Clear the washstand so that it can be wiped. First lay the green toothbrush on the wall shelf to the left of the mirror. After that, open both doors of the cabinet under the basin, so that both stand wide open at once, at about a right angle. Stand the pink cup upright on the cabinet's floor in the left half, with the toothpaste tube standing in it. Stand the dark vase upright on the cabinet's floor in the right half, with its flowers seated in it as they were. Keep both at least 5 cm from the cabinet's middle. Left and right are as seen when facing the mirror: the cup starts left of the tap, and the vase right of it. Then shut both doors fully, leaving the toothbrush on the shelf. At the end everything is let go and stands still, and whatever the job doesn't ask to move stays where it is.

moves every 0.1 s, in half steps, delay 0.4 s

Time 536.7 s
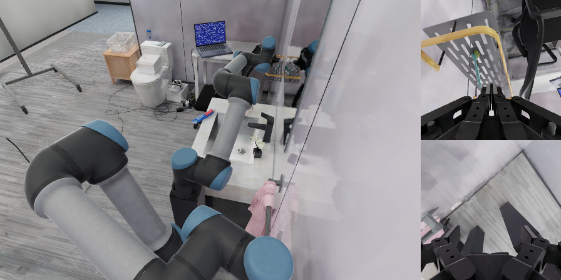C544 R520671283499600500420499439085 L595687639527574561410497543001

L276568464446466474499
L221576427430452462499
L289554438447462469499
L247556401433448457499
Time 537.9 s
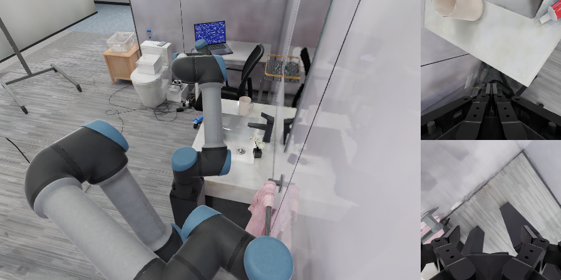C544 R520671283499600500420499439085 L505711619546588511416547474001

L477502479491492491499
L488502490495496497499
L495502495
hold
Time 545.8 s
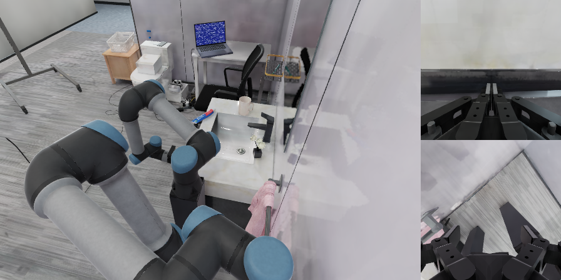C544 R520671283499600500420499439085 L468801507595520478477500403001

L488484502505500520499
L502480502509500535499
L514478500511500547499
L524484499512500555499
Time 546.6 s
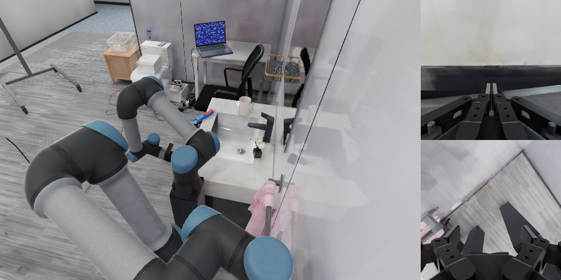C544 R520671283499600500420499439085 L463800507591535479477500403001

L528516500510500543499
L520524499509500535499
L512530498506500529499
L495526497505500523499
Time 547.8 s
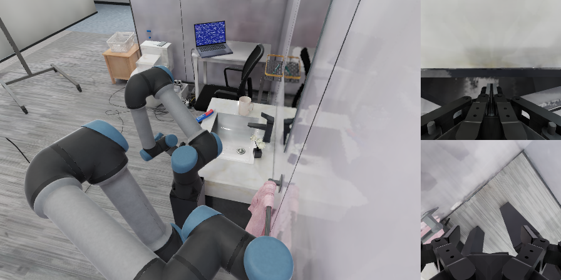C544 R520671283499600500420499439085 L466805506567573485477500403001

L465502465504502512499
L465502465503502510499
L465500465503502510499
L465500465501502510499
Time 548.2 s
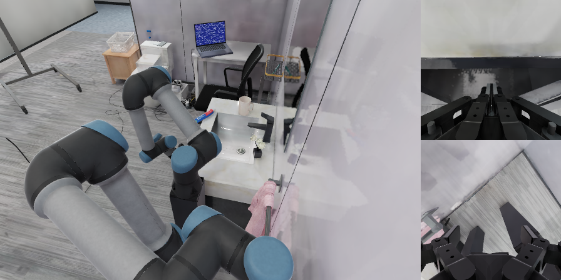C544 R520671283499600500420499439085 L461806502563576484476500403001

L463498467501502510499
L463498467501502510499
L463498467503502510499
L463498467503502510499
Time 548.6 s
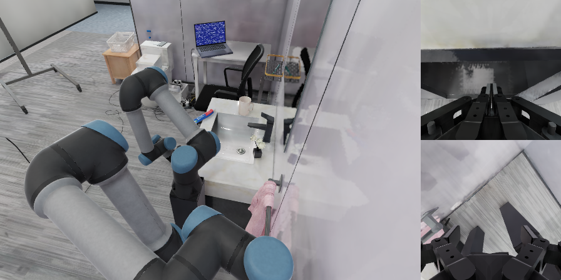C544 R520671283499600500420499439085 L457806498559579485475500403001

L461498467503502510499
L461498467503502510499
L461498467501502508499
L461498467501502508499
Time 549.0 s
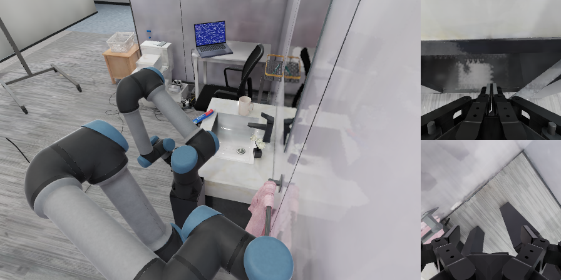C544 R520671283499600500420499439085 L453806495556581485474500403001

L461498467501502508499
L461498467503502508499
L463496469503502508499
L463496469503502508499
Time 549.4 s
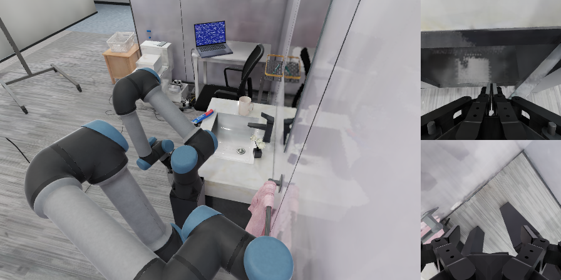C544 R520671283499600500420499439085 L448806491553583485474500404001

L463496469501502508499
L463498467501502506499
L463498467501502506499
L463498467
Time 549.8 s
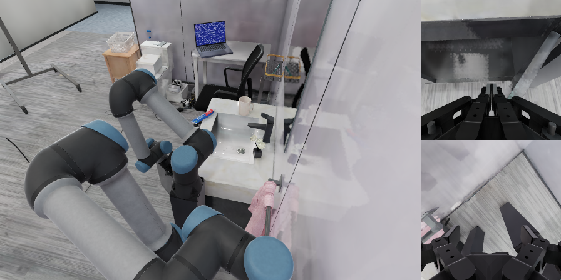C544 R520671283499600500420499439085 L444806487551585486473500404001

L463498467
L461498467500502502499
L463496469
L463496467
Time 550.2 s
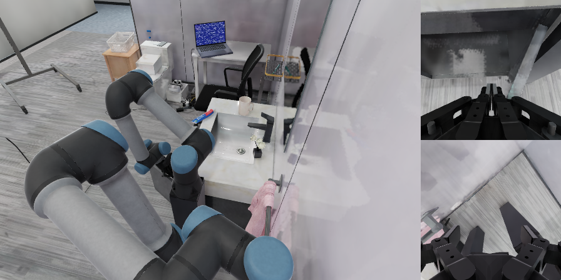C544 R520671283499600500420499439085 L439807483548586486472500404001

L463496467500504500499
L461498467
L461498467
L461498467
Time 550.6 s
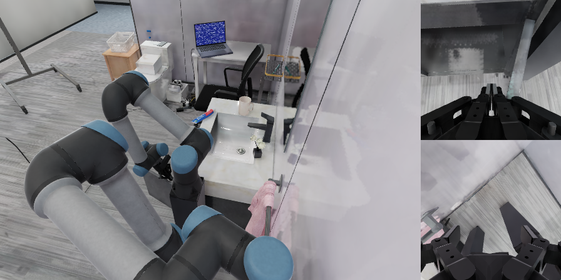C544 R520671283499600500420499439085 L435806479548586485471500404001

L461498467
L461498467
L463498469500502502499
L470498474
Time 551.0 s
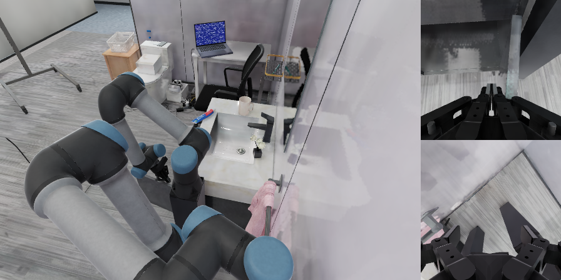C544 R520671283499600500420499439085 L431806475548586485470500405001

L478486485
L487474496
L493464505
L497462508
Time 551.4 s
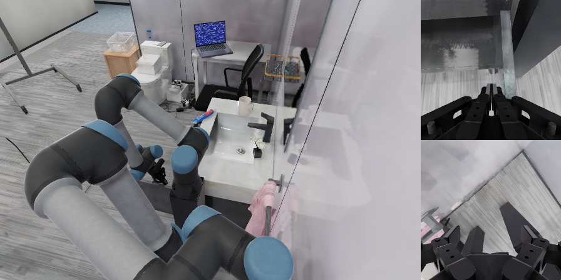C544 R520671283499600500420499439085 L427806471548586484469500405001

L501458510
L504456512
L504454514
L504458514
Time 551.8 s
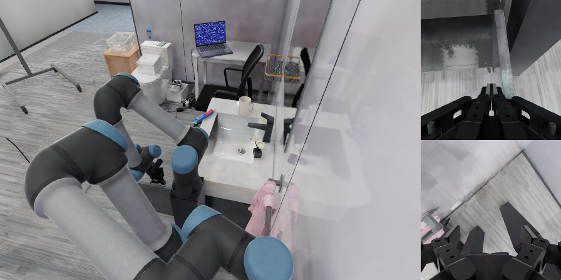C544 R520671283499600500420499439085 L425803471548587484469500405001

L503468510
L503478508
L505486503
L505492503
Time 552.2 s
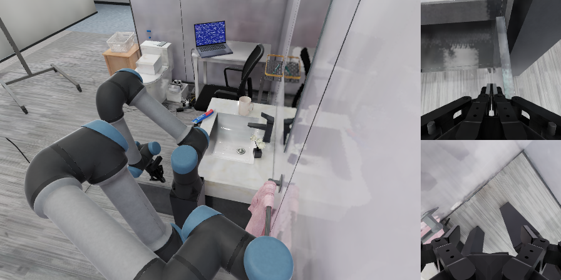C544 R520671283499600500420499439085 L425798472547587484469500405001

L504496501
L502496502
L502498502
L502498502
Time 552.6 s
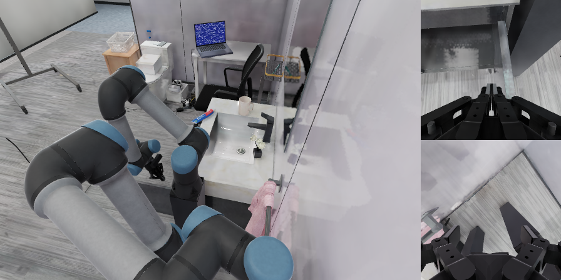C544 R520671283499600500420499439085 L425796473547587484469500405001

L502498502
L502498502
L502498502
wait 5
L501502518502502498499
L509510563507504491499
L525516632514508482499
L552518707518510471499
L591512768518514459499
L583506722513510466499
L618494740510512460499
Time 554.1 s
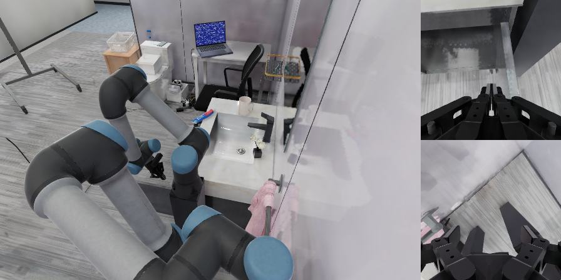C544 R520671283499600500420499439085 L427797480550586486468503405001

L641482736506512461499
L620482685504508469499
L628478673500508470499
L608480632499506476499
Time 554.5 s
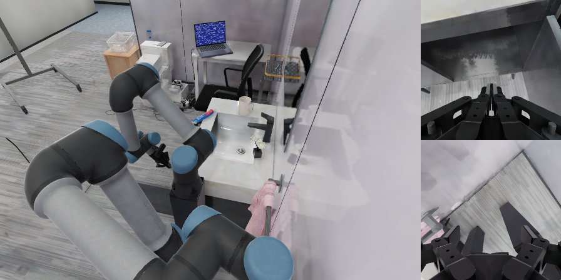C544 R520671283499600500420499439085 L437798509562578489464515408001

L578486592497504482499
L551492557498502488499
L529496530499502494499
L514500514
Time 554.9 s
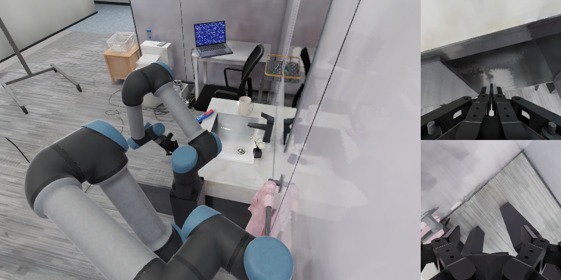C544 R520671283499600500420499439085 L450795529570570487463520409001

L505502505
L502502502
hold
hold
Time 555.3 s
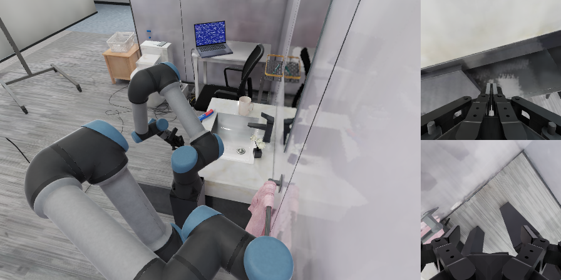C544 R520671283499600500420499439085 L456794535573567486463521409001

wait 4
L499504506500500498499
L503506522497500494499
L506508544494500489499
L512510571491498481499
L520512598486498474499
L530512623481496468499
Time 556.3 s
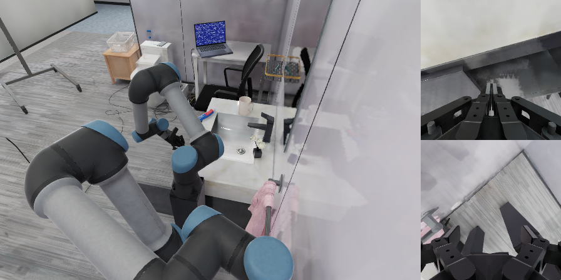C544 R520671283499600500420499439085 L457794536573567486463521409001

L539510642477496465499
L551506654474494461499
L561502659470494460499
L570498660468492460499
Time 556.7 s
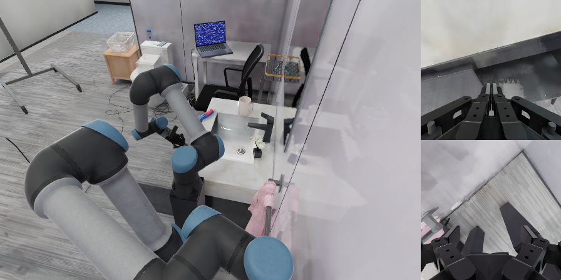C544 R520671283499600500420499439085 L458796545579560484465520408001

L577494653466492462499
L581490642467492466499
L581486626469492470499
L576486608472492476499
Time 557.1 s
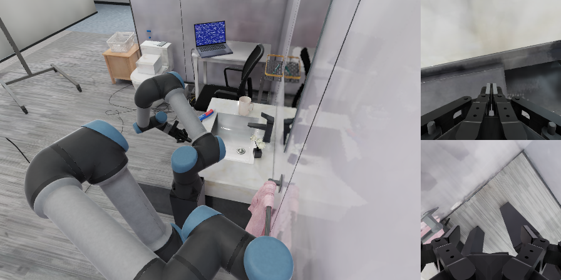C544 R520671283499600500420499439085 L464797563587544480470515406001

L567486585475494479499
L551490561482496486499
L534494538489498492499
L519496521493498495499
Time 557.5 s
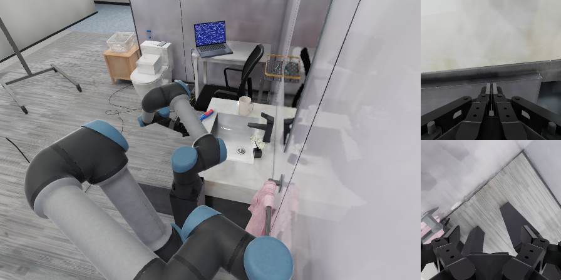C544 R520671283499600500420499439085 L474795580593528478475506403001

L510498511
L505500505
hold
hold
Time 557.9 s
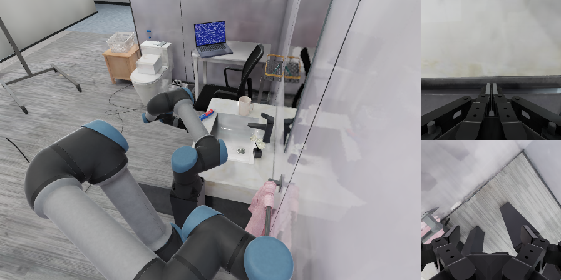C544 R520671283499600500420499439085 L480794587595521478477501403001

hold
hold
L523516495
L568546484
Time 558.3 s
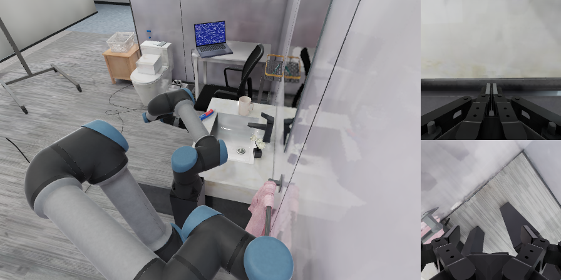C544 R520671283499600500420499439085 L480794588595521478477500403001

L592562477
L582556478
L560540483
L535524489
L517512491
L509506495
L503504495
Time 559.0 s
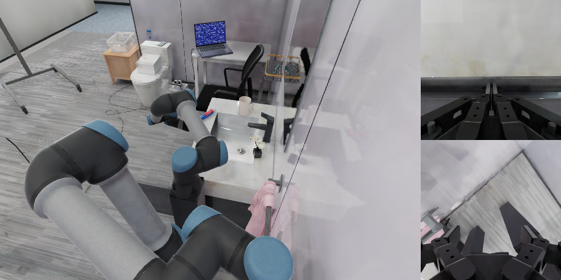C544 R520671283499600500420499439085 L490801586595521478477500403001

L503504495
L503504495
L503504495
L503504495
